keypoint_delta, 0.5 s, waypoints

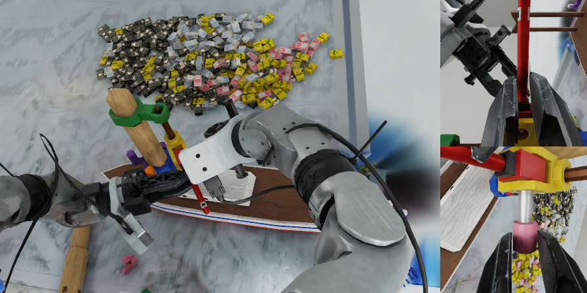R -130 551 395, -60 66 46, -29 -71 64, 19. L -170 552 334, 99 0 14, 0 100 1, 9. Camera 717, -17 81 56, 98 21 0

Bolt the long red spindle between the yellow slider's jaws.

R492500497490485508500511483 L500500500501490499501507500
